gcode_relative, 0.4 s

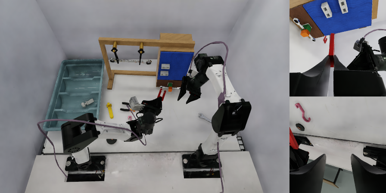R 268 -208 213, -3 39 -92, -24 -89 -38, 47. L 270 -81 216, 98 -19 -5, -1 -32 95, 8. Camera -167 10 942, 53 -2 -85, -2 -100 1

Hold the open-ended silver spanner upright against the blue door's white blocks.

T1 G91 G1 X-0.2 Y-35.7 Z-25.7 A-4.0 B1.0 C10.0 S48.3
T2 G91 G1 X23.9 Y-3.5 Z-1.4 A-7.4 B0.1 C6.3 S0.0
